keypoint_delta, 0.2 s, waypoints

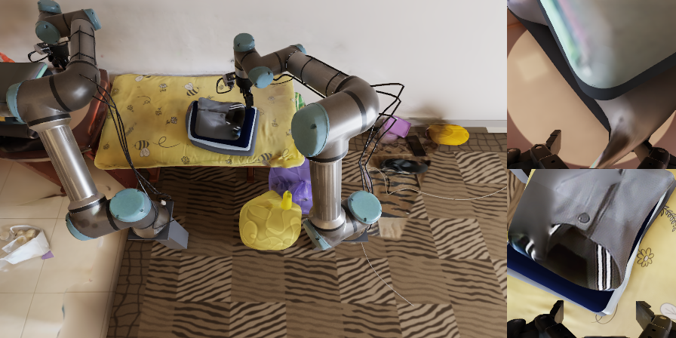R -35 964 793, -1 100 1, -30 -1 95, 88. L -887 966 932, -29 91 -30, -83 -8 56, 87. Camera 1168, 0 91 42, 100 0 0

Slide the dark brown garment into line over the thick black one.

R500500500498499504501500496 L501492492500499501500500501
